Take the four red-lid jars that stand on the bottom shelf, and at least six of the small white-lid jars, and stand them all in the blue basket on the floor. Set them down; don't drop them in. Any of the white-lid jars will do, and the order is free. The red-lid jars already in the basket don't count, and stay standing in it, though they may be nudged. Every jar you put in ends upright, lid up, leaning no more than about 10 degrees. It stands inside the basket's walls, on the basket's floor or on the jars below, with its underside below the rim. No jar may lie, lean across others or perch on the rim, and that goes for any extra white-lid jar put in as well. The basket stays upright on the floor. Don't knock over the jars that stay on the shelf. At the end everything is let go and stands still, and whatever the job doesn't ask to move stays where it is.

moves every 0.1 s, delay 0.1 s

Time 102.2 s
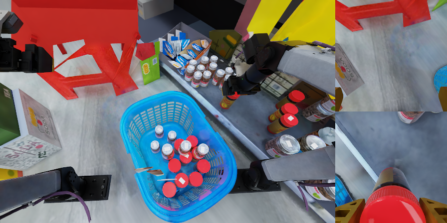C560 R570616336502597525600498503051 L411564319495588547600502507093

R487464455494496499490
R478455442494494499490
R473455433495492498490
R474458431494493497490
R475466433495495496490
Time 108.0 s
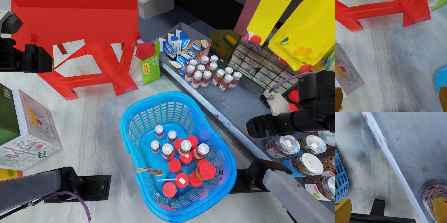C560 R589610296498594535599497515080 L411564319495588547600502507093

R529493502534485504500
R532492499537492502500
R537495498535505500500
R540497499532515500500
R534496500527523500500
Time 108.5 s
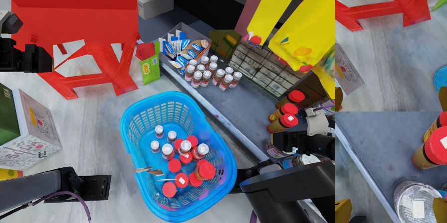C560 R607613289503580560600498497080 L411564319495588547600502507093

R529493500524528499500
R524489502521530497500
R522487503519532495500
R520488514516524494500
R520491523514517495500
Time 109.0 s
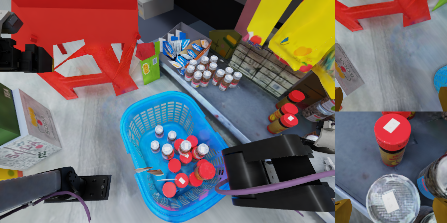C560 R616615287531569565591496460080 L411564319495588547600502507093

R512497529510505498500
R505502528507499500500
R505498519506499499500
R506495511506500498500
R507493507506501498500
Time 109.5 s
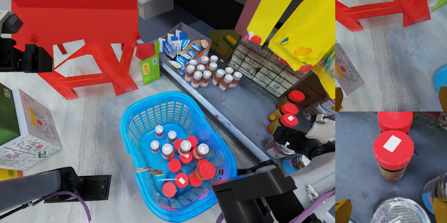C560 R617617294531567567591498459080 L411564319495588547600502507093

R505493506506500498500
R503493506505499499500
R502494506505499499500
R501494505505498499500
R500495505504498499500
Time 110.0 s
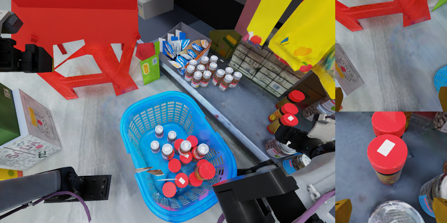C560 R618617295533565568591498458080 L411564319495588547600502507093

R498496504503498500500
R498498503
R498499501
hold
hold
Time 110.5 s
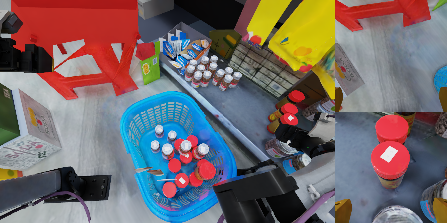C560 R618615296532563570591499459080 L411564319495588547600502507093

hold
hold
R511500510501503498500
R522500520502506495500
R523504526502505496500
R524506525501506496500
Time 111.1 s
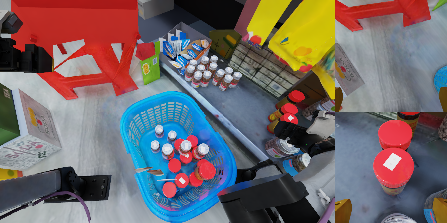C560 R619617302530562572592501461080 L411564319495588547600502507093

R523504522500506495500
R521503520500505495500
R516504516499504496500
R512507512499503498500
R509505507499503497500
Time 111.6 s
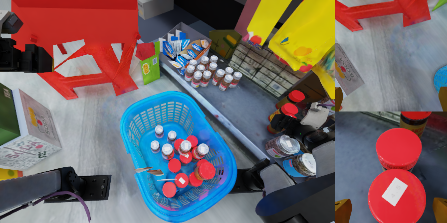C560 R621622310528565571592503461080 L411564319495588547600502507093

R509500503499503496500
R509497501499503495500
R509497500499503496500
R508497500499503496500
R507498500499503497500
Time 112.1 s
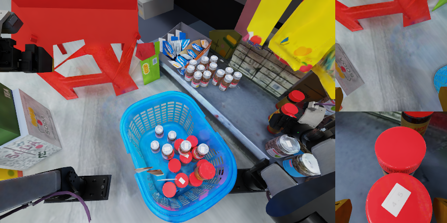C560 R622623310529564571592502460080 L411564319495588547600502507093

R506498500499502497500
R505498500
R503498500
R502498500
R501498501
